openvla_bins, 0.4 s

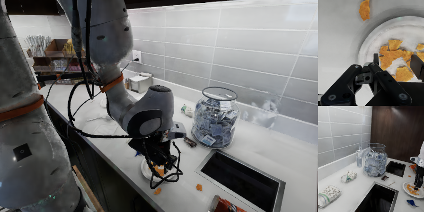R 7 248 633, 1 88 48, -76 -30 58, 54. Camera 550, -1 -88 -48

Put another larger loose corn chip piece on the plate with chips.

126 138 103 127 125 129 120
